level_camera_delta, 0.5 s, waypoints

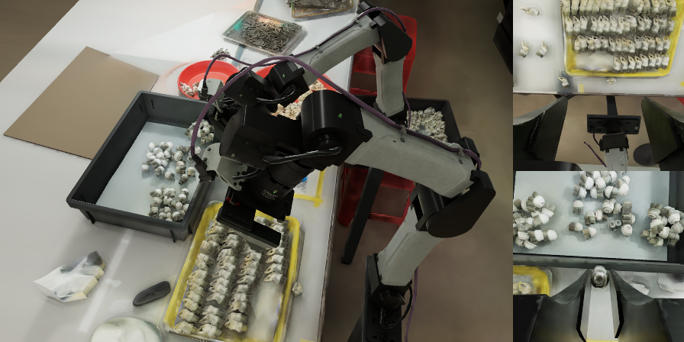R -107 750 732, -79 59 16, 20 0 98, 20. L -1 587 375, -46 88 9, 20 1 98, 87. Camera 908, -1 77 64, 100 1 0

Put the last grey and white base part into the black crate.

R387565521498504489480 L500500500
